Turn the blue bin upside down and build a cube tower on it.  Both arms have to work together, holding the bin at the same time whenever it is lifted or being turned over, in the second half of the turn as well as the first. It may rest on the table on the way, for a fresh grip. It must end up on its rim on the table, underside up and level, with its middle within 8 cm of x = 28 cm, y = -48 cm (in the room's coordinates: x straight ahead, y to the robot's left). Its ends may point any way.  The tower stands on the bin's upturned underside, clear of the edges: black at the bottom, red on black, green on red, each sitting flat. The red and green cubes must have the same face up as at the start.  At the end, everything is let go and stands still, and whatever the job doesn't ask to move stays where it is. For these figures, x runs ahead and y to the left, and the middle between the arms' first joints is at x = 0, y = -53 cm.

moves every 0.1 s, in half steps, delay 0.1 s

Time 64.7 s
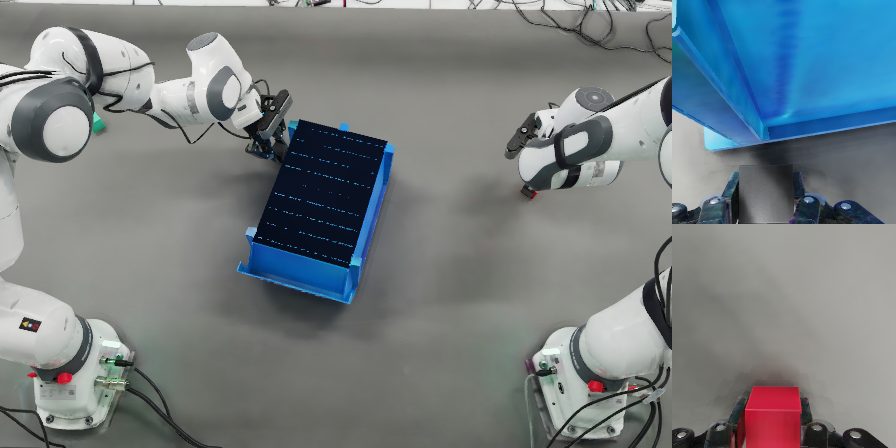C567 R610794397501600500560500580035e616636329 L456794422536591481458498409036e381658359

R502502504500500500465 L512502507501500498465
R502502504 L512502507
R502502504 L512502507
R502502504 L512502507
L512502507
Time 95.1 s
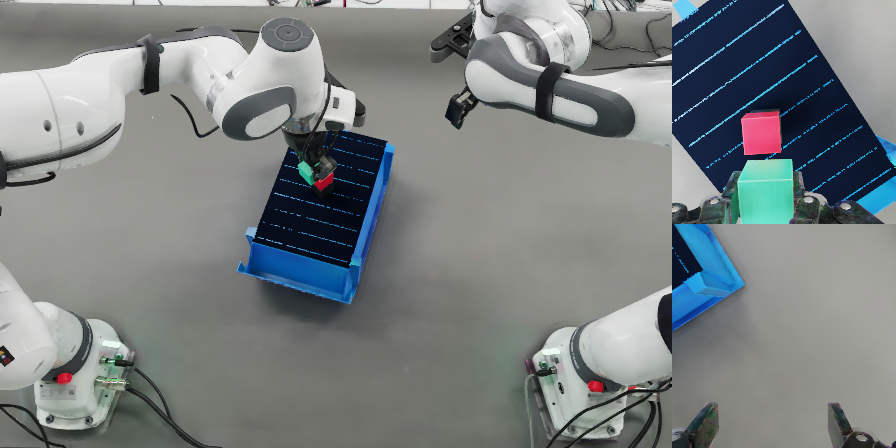C567 R559727403501600500573500568076e616628301 L479730375504600498565495424035e379630313

L499504507505494509490
L500504506503496505490
L500504503
L497502503
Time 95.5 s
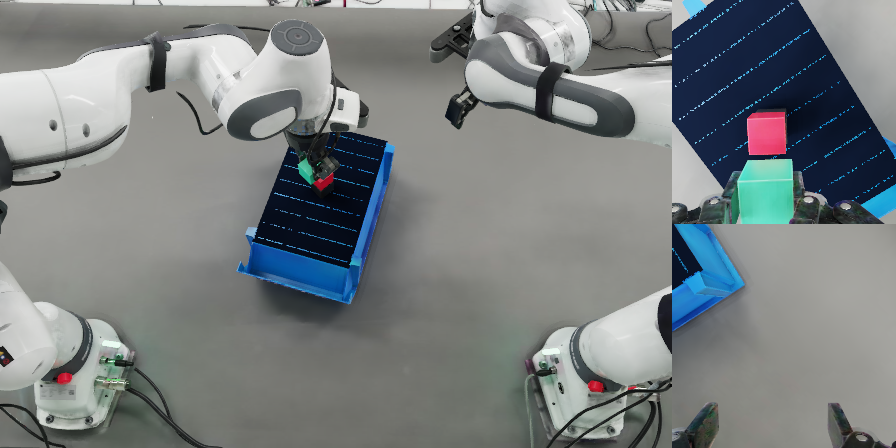C567 R559727403501600500573500568076e616628301 L479730375501600499566499425035e380630314

L496500505
L496498505
L496498505
L495500503
L495500503
L495500503
L495500503
L495500503
L496500502
L496500502
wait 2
L503502505
L508502509
L519504518
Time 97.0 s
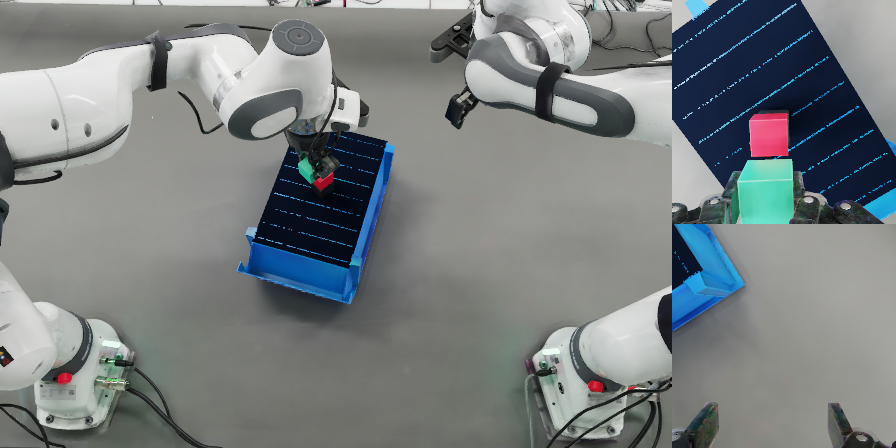C567 R559727403501600500573500568076e616628301 L479730376501600500567499426035e381631314

L528506526
L531512528
L529518527
L521526518
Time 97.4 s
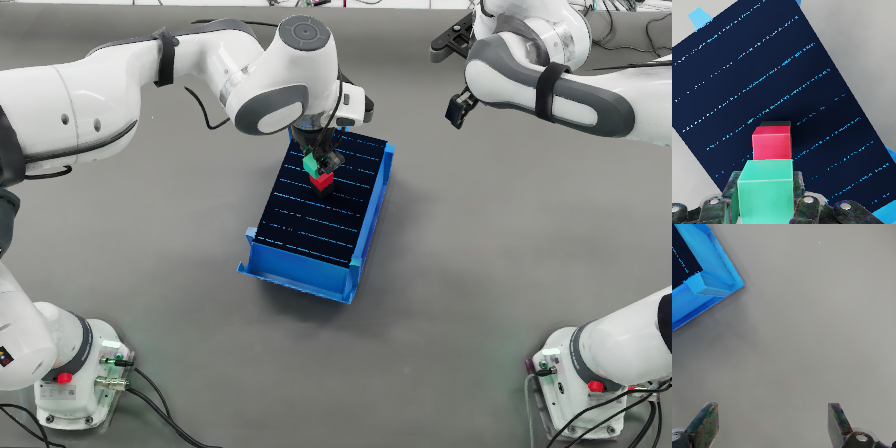C567 R559727403501600500573500568076e616628301 L482731379501600500567500426035e383632317

L514528509
L509524505
L507520504
L507518504
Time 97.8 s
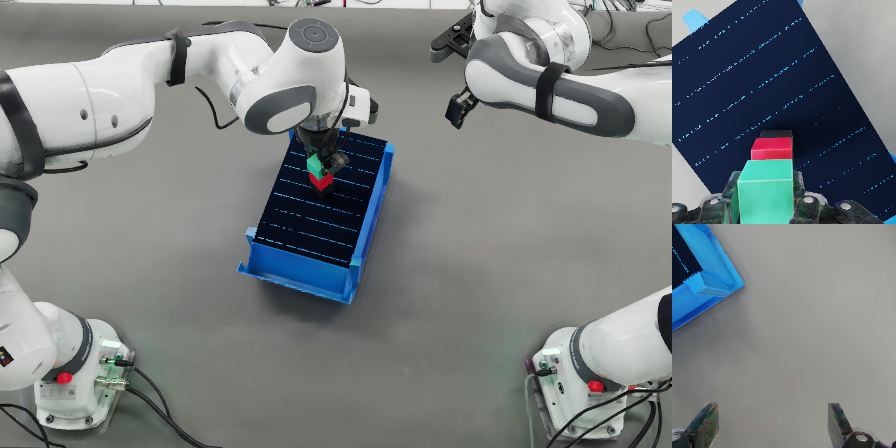C567 R559727403501600500573500568076e616628301 L483735380499600499567500426035e386634319

L509518505
L507518504
L507518504
L506514502
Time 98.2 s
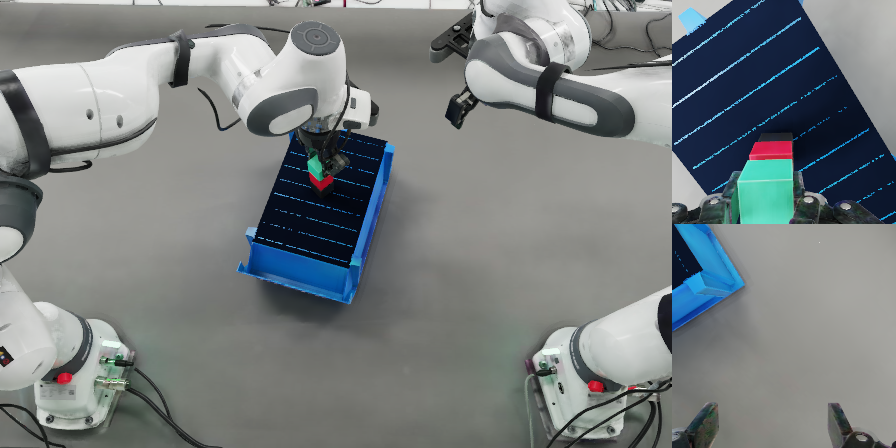C567 R559727403501600500573500568076e616628301 L483737380499600499567500426035e387634320

L504510501
L504506501
L504504501
L504504501
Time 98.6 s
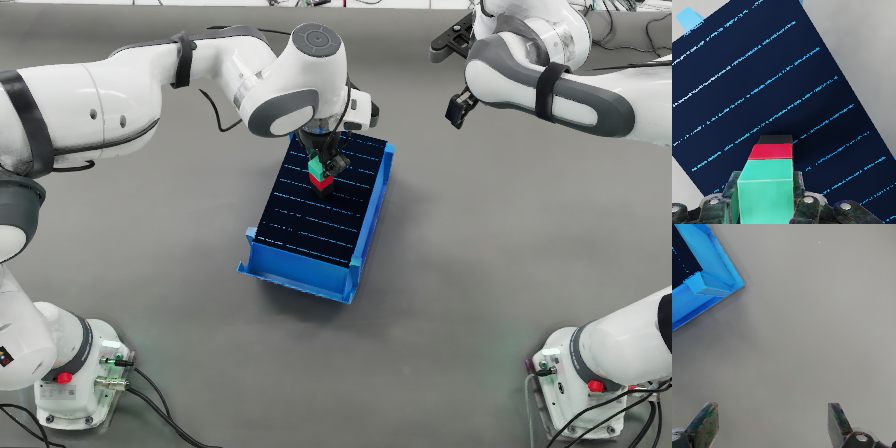C567 R559727403501600500573500568076e616628301 L483738380499600499567500426035e387634320

L504504501
L504504501
L503504500
L500504497
L497502497
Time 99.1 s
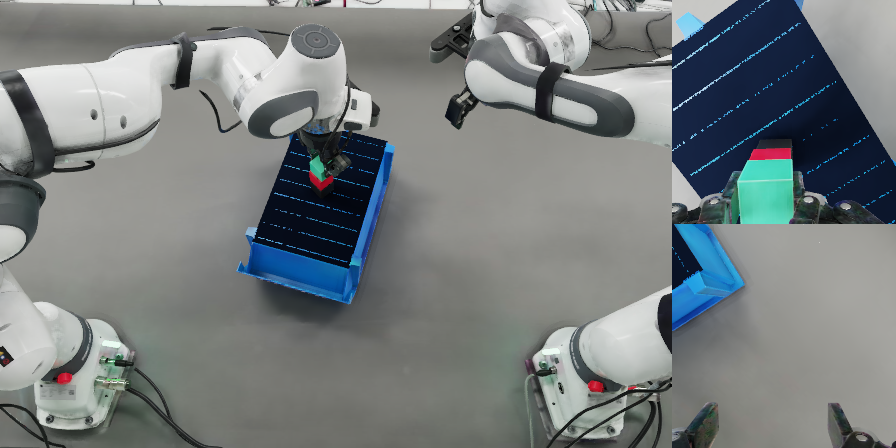C567 R559727403501600500573500568076e616628302 L484738381500600500567499426035e387634320

L497500497
L497500497
L497500497
L497500497
L497500497
L497500497
L497500497
L497500497500500500540
L497500497500500500540
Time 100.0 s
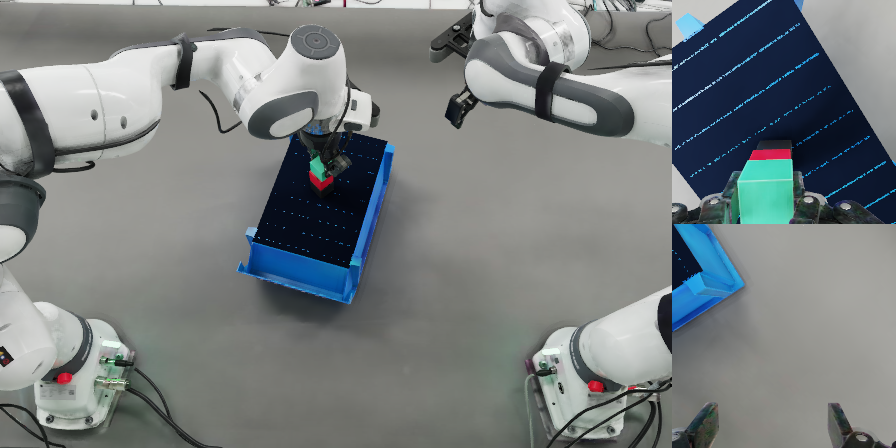C567 R559727403501600500573500568076e616628302 L484738381501600500567499426035e387634320

L497500497500500500540
L497498497500500500532
L498496499500500500520
L498494499500500500508
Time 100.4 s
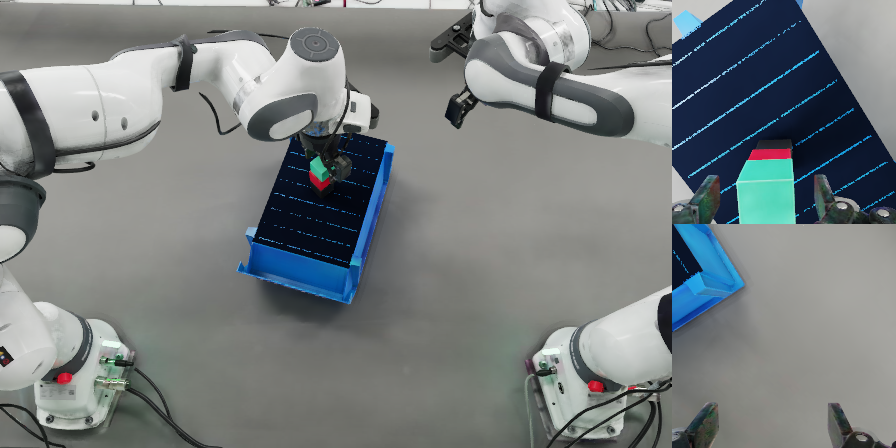C567 R559727403501600500573500568076e616628302 L484739381501600500567499426076e387634320

L498492499
L498492499
L500492500
L500492500
L500492500
L500492500
L500492500
L498478499
L498466499
L498438499
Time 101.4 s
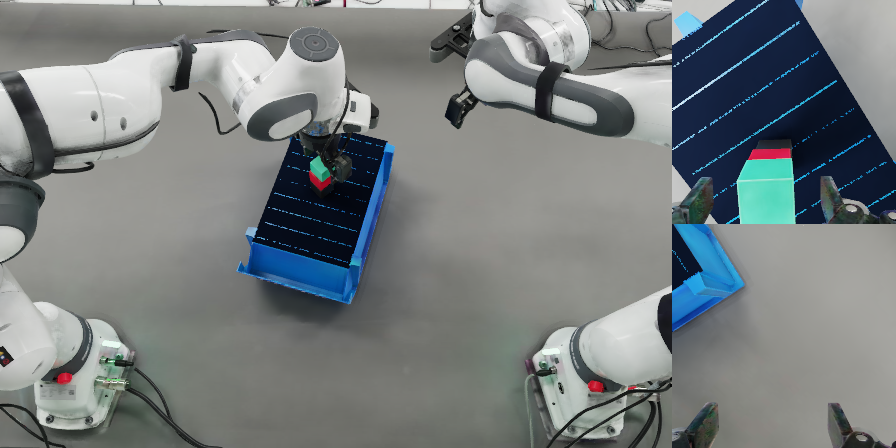C567 R559727403501600500573500568076e616628302 L484738381501600500567499426076e386634319

L497422497
L497416497
L500422497
L500438497
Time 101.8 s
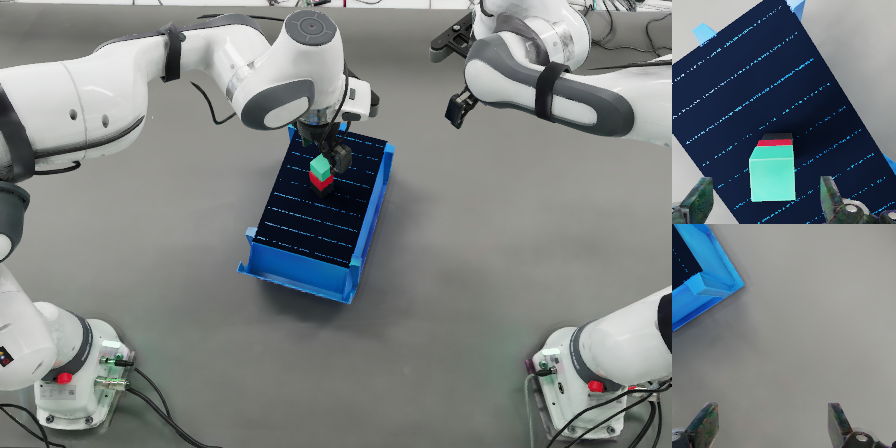C567 R559727403501600500573500568076e616628302 L484727381501600502567500426076e384632317

L501452496
L503464497
L504472495495500503500
L504474495
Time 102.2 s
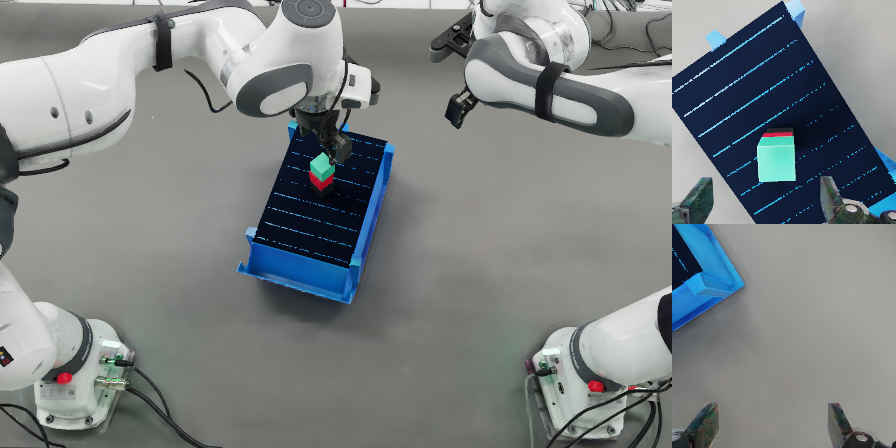C567 R559727403501600500573500568076e616628302 L484720381501600502567501426076e383632316

L502480494
L504480495
L502480494
L502478494
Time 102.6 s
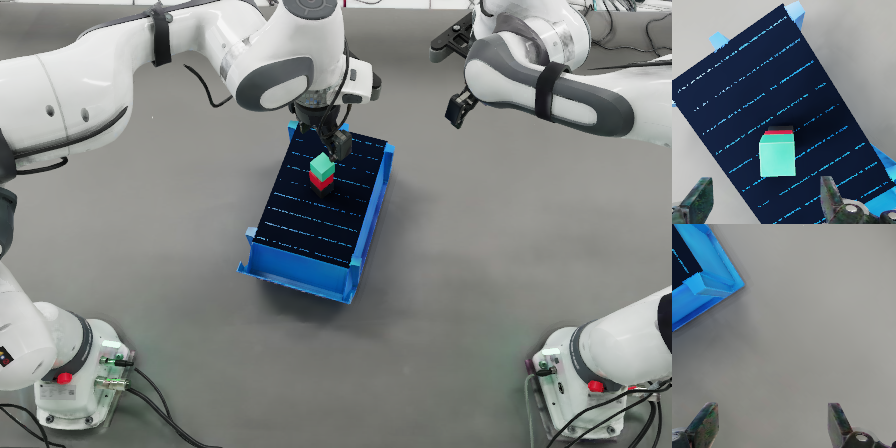C567 R559727403501600500573500568076e616628302 L484718381501600502567501426076e383632316

L502482494
L502488494
L502492494
L501496493
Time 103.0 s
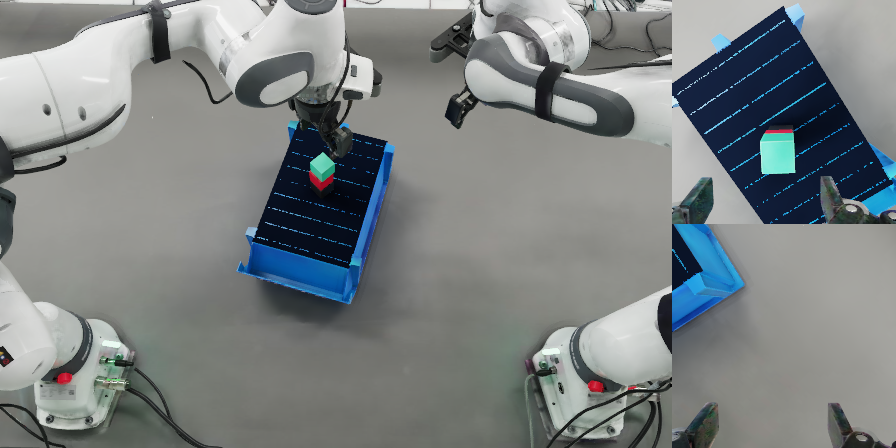C567 R559727403501600500573500568076e616628302 L484716381501600502567501426076e383632316

L501496493
L501496493
L501496493
L501496493
L502496494
L504498498
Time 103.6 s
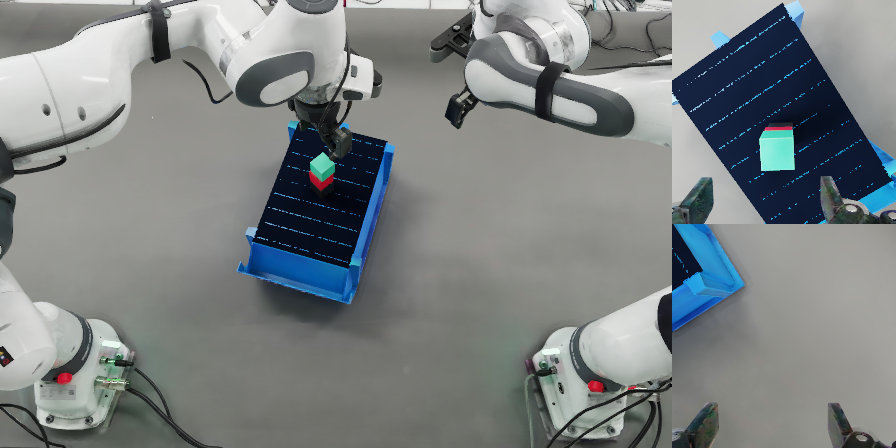C567 R559727403501600500573500568076e616628302 L483716380500600501567501426076e383632316

L506500500
L504502501
L504504501
L504504501
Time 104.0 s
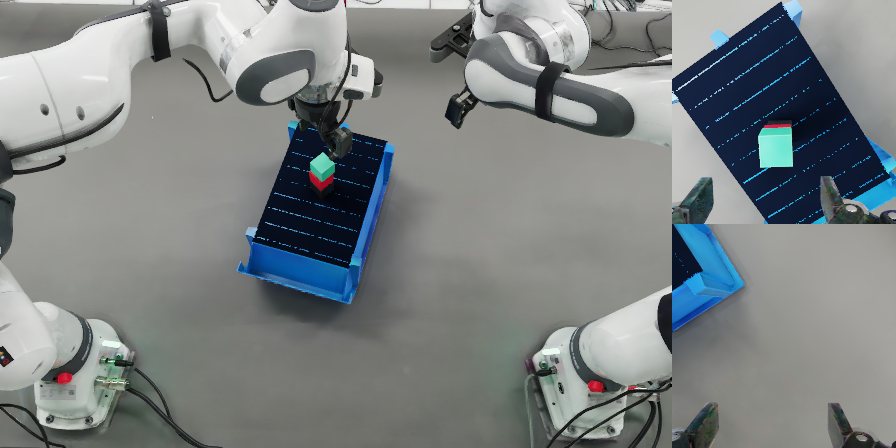C567 R559727403501600500573500568076e616628302 L483715380500600501567501426076e383632316

L504506501
L504506501
L504506501
L504506501
L504506501
L504506501
L506504500
L506502500
L506500500
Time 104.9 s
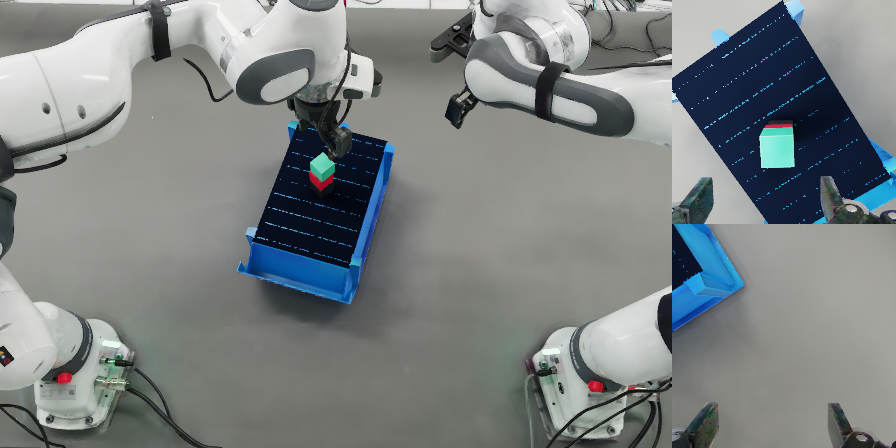C567 R559727403501600500573500568076e616628302 L483716381499600500567501426076e383632316

L506500500
L504498498
L504500498
hold
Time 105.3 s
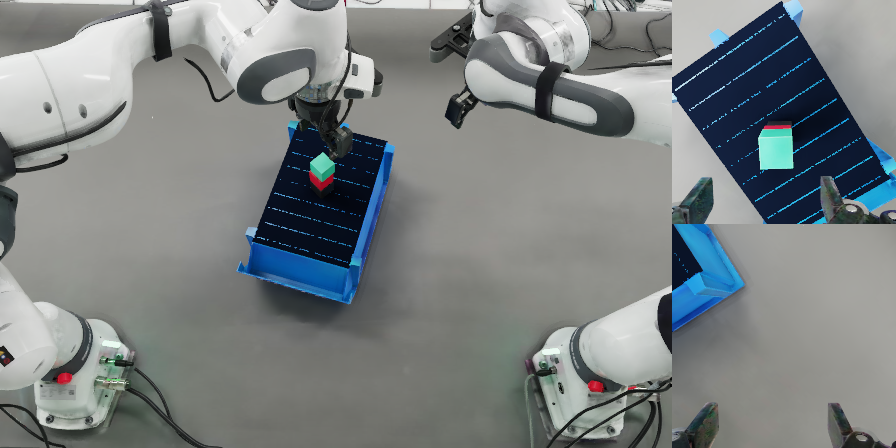C567 R559727403501600500573500568076e616628302 L483716381500600500567500426076e383632317

hold
hold
hold
hold
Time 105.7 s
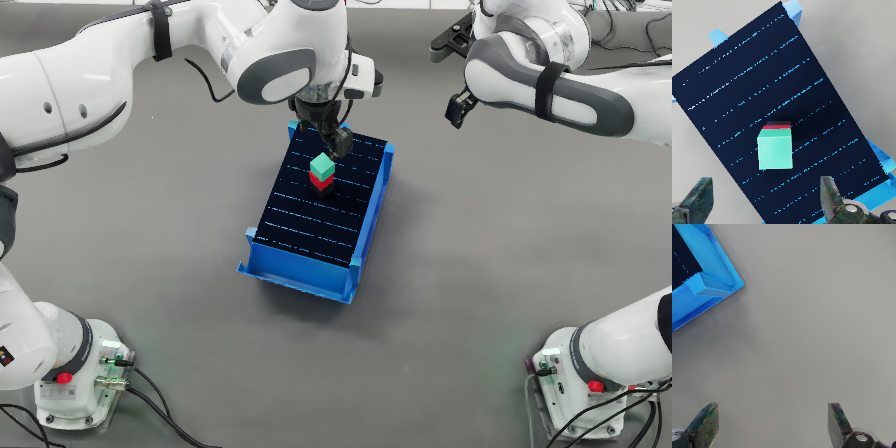C567 R559727403501600500573500568076e616628302 L484716380500600500567500426076e383632317

hold
hold
hold
hold
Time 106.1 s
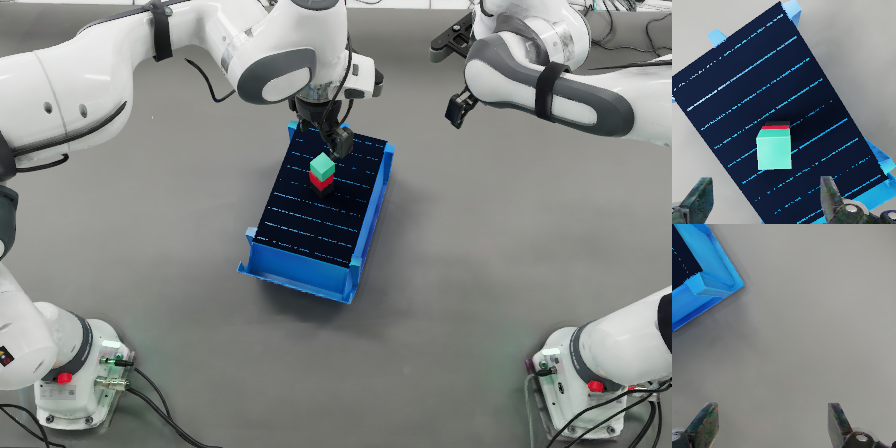C567 R559727403501600500573500568076e616628302 L484716380500600500567500426076e383632317

done
